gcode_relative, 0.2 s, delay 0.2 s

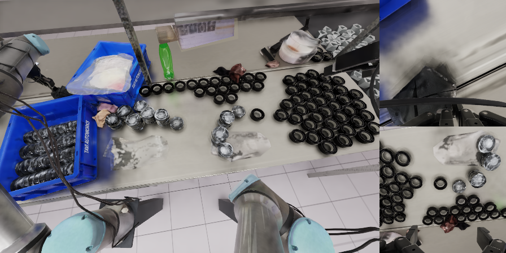R 378 -359 420, 48 3 -88, -1 100 2, 87. L 655 824 43, 0 0 -100, 27 96 0, 9. Camera 123 1 651, 43 1 -90, 1 -100 -1

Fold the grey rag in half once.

T2 G91 G1 X-0.8 Y-0.2 Z-0.2 A0.0 B0.0 C0.0 S4.8
